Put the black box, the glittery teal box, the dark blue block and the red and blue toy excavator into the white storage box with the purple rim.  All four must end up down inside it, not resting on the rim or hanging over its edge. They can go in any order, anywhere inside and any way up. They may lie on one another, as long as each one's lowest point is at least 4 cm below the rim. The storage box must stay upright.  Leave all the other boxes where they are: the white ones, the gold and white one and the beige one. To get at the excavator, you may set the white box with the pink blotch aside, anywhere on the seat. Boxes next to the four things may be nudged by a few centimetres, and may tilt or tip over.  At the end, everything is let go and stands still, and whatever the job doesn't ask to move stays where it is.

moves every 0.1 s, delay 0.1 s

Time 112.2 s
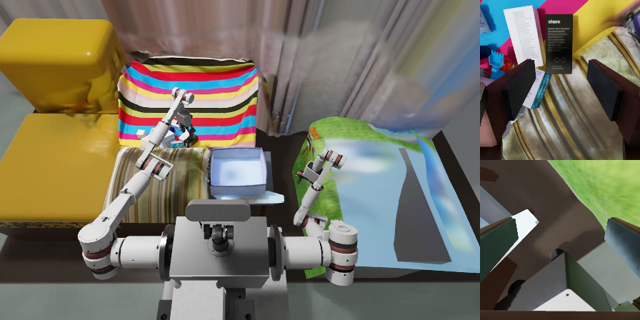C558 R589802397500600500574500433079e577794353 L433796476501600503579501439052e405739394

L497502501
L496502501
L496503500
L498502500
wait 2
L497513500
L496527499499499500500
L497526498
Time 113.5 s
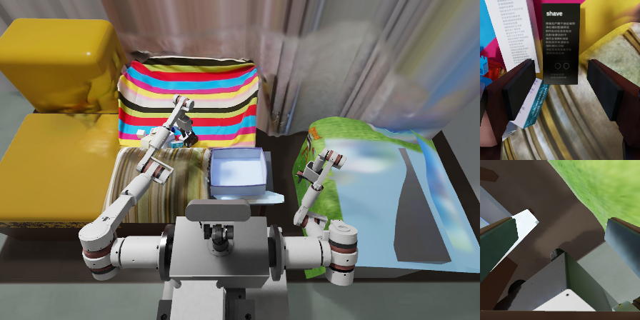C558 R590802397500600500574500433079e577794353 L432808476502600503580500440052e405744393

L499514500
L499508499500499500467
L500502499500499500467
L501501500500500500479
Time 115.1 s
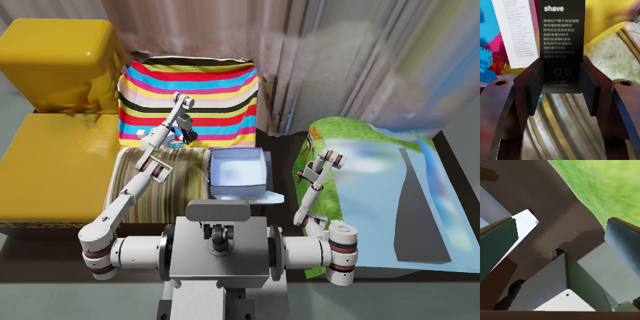C558 R590802397500600500574500433079e577794353 L436799475501600502580500440032e406743393

L555491491505509495490
L560496486504509495490
L560499482503508496490
L558502478503507497490e514513493
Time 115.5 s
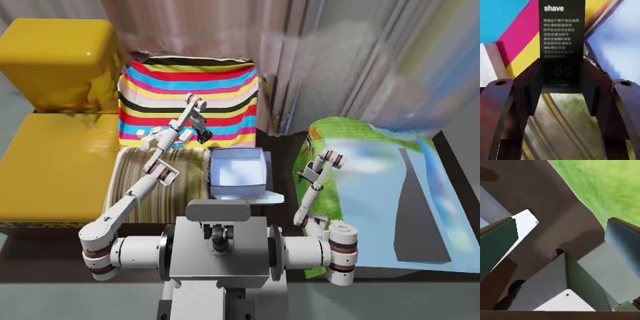C558 R590802397500600500574500433079e577794353 L460795469509599508572499430032e413746391

L555503474503507497490e510514493
L552505470503507497490
L552506467502506497490
L551508464502505497490
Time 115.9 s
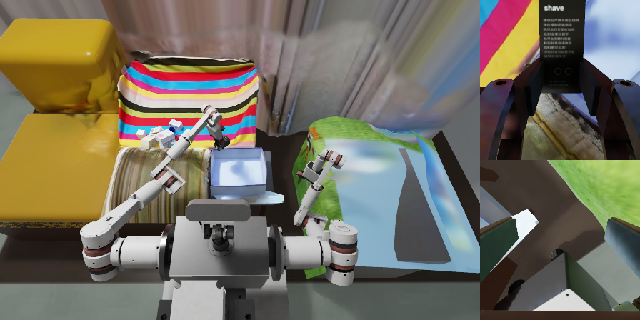C558 R590802397500600500574500433079e577794353 L484797457514598511565499424032e420752387

L549509462502505498490e506513493
L546517463502506498490e500512495
L541524468503507498490
L531536475501504498490
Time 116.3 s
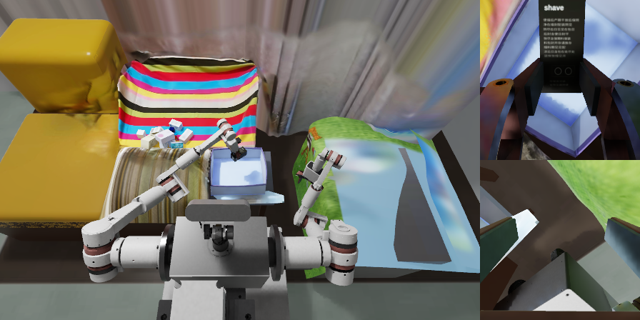C558 R590802397500600500574500433079e577794353 L503804443519597514558501419032e424759383

L522544483
L514549491e498512493
L505553497e495512495
L502547500
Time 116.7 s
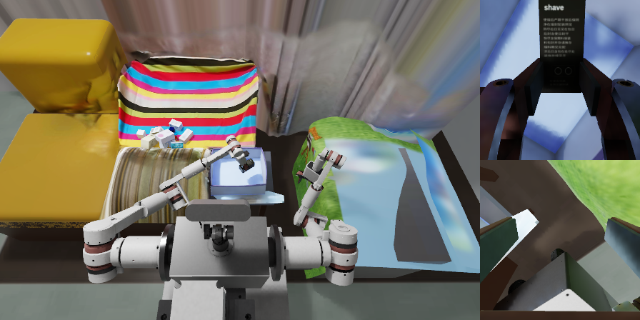C558 R590802397500600500574500433079e577794353 L512823438521597514557500418032e426766378

L501543500
L501532499
L500522498
L500518499
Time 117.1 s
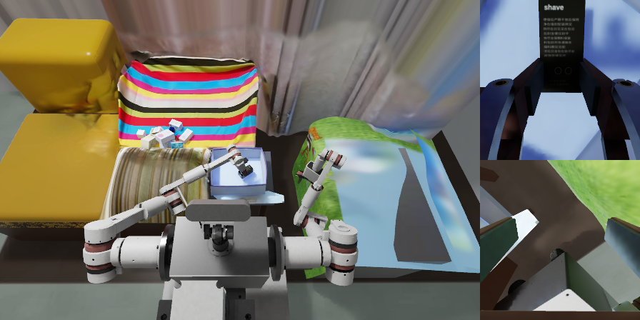C558 R590802397500600500574500433079e577794353 L511838439520597514558499418032e426770375

L500518499
L500510499500500501524
L499502499500500501524
L500500499500500500517
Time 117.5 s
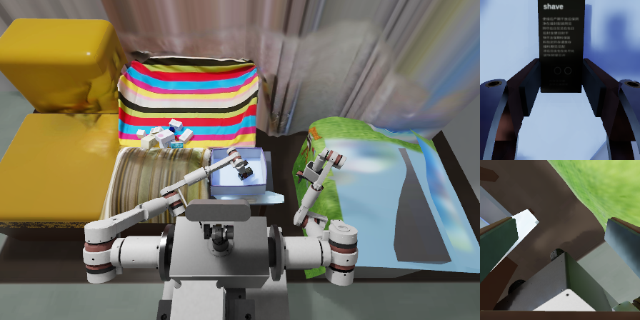C558 R590802397500600500574500433079e577794353 L511843438519597514558500418053e426771374

hold
hold
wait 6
L499484499
L497469498500498500500
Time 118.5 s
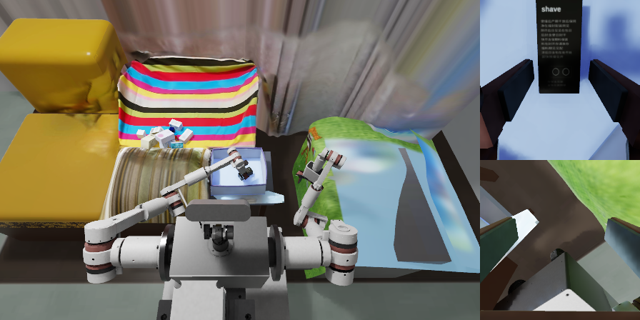C558 R589802397500600500574500433079e577794353 L511840438519597514557500418055e426770375

L496455499501497501500
L496446498501497501500
L490445502501497500500
L484446505501497500500
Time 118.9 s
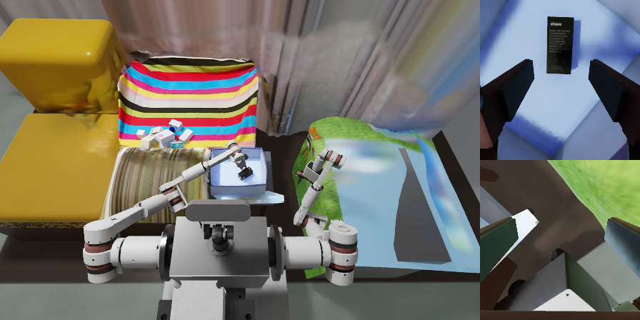C558 R590802397500600500574500433079e577794353 L509818437518597515561501421055e425766379

L472454513501490503523
L462462520502484505523
L456473524503482505515
L453482526502481506500e481483514
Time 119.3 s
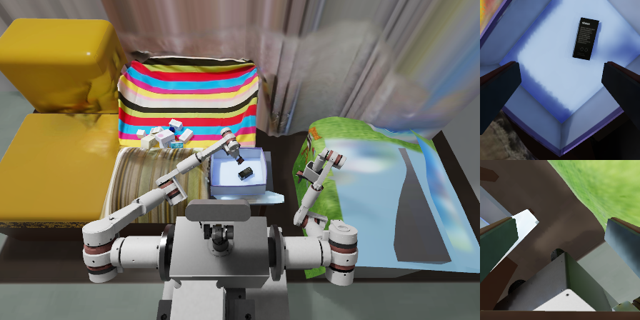C558 R590802397500600500574500433079e577794353 L494801444508598521576507436078e421759384

L450486525502482506500e479483514
L448488526502483506500
L448491524502480506500
L448492522502478506500
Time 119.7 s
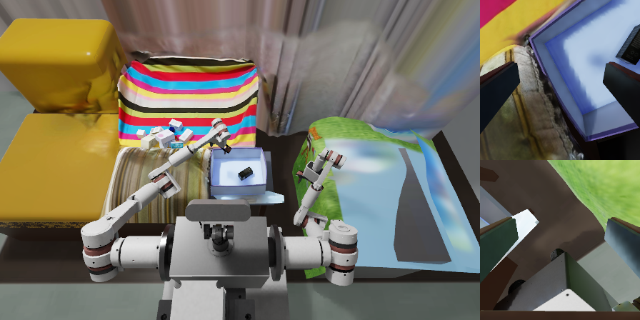C558 R590802397500600500574500433079e577794353 L471797455492597523591516461078e414754388

L449496519503475507500
L449498517503472509500
L450500515502471509500e499484507
L449502514503471509500e499483507
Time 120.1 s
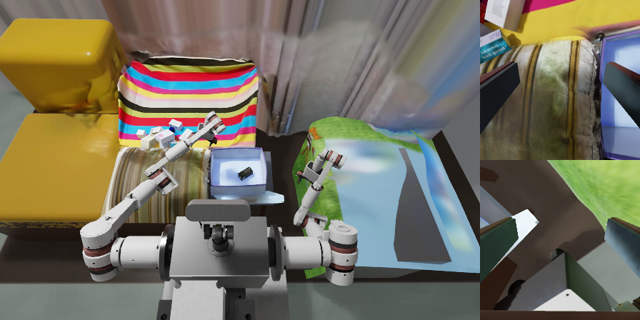C558 R590802397500600500574500433079e577794353 L448796463471594519596529503078e413749390

L458501511503471509500
L469501507502471509500
L469505507502479507500
L466508509501487504500
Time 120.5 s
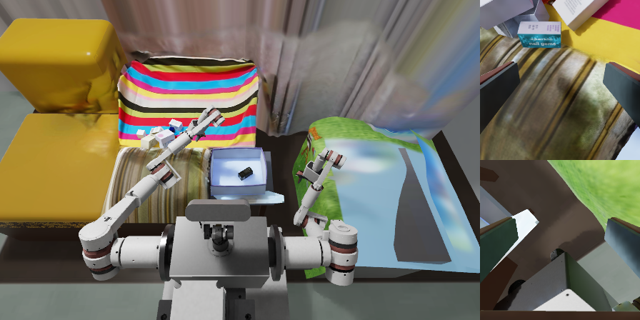C558 R590802397500600500574500433079e577794353 L433797467454589508583539541078e416742392

L470513507500494502500
L478515504
L489508502
L497502500
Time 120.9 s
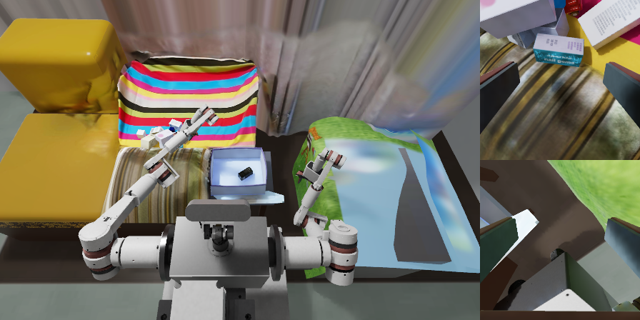C558 R590802397500600500574500433079e577794353 L421803469452588504579541546078e413741393

hold
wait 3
L494508501498505495500
L488517503495511490500
L486521503497507494500
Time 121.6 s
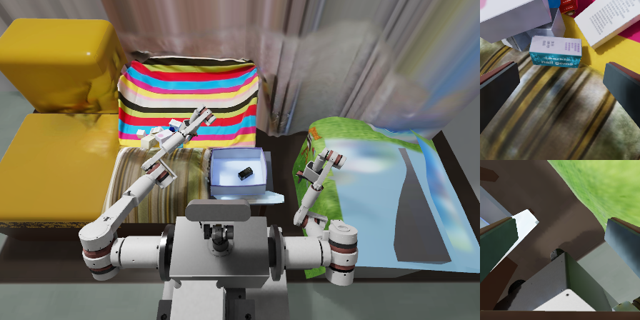C558 R590802397500600500574500433079e577794353 L420806470459591506586536537078e409744393

L487523501
L492518501
L492513503
L495508503
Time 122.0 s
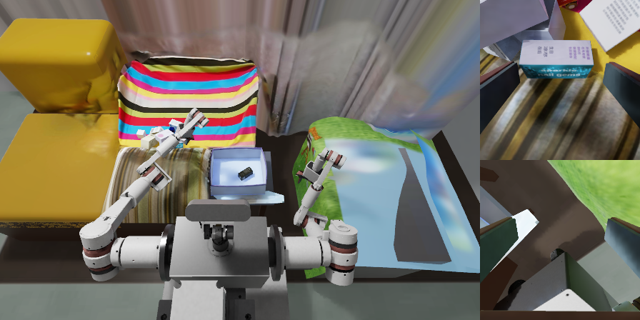C558 R590802397500600500574500433079e577794353 L416814471461592506587535536078e404748392

L497505502
L499502501500500500464
L500500500500500500464
L500500500500500500474
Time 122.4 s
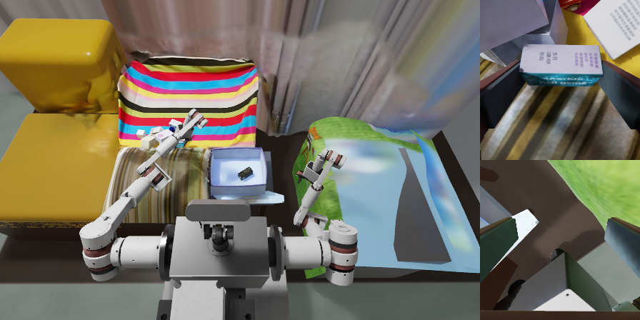C558 R590802397500600500574500433079e577794353 L415815472461592506587535536061e404748392

L500500500500500500482
L500500500500500500482
L500500500500500500482
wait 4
L506485499
L513470499
L522465500
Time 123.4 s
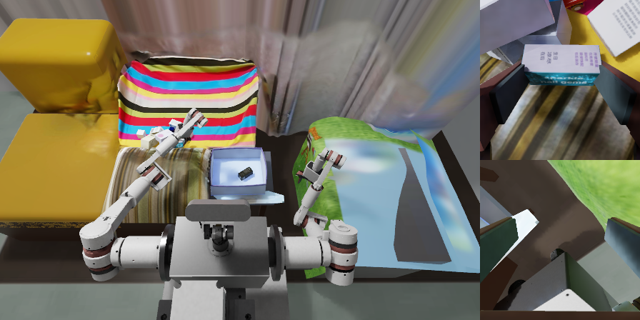C558 R590802397500600500574500433079e577794353 L416809471460591505586536536061e406746392

L529465501
L541475504503506497490
L550484506506512494490
L556492506506513493490
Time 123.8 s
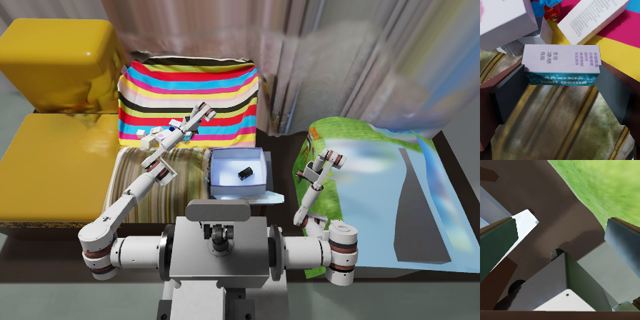C558 R590802397500600500574500433079e577794353 L433797473465593513590530530060e413740393

L560498507506513493490
L563500503506514493490
L562501499506514492490
L561503492506514492490
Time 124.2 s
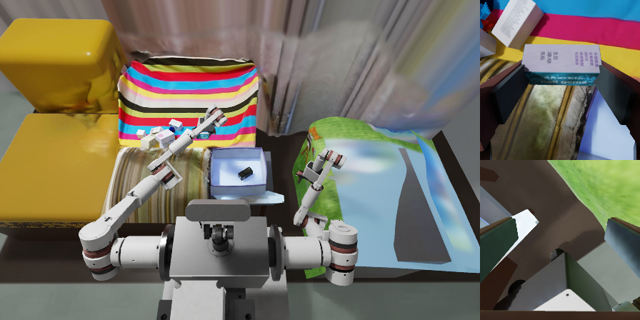C558 R590802397500600500574500433079e577794353 L460797474480594527598517512060e418745391

L559505485506513493490
L557510477506513494490
L555512472506513494490e501526489
L551521470506514492490e495532486
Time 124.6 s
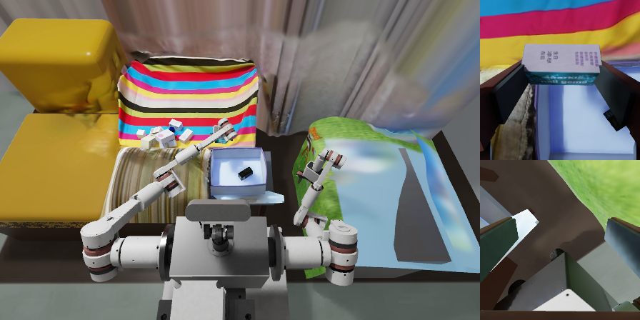C558 R590802397500600500574500433079e577794353 L486800466496592539600507493060e421755386

L546528471507515492490
L534538478504509496490
L523547487
L513551496e512522481
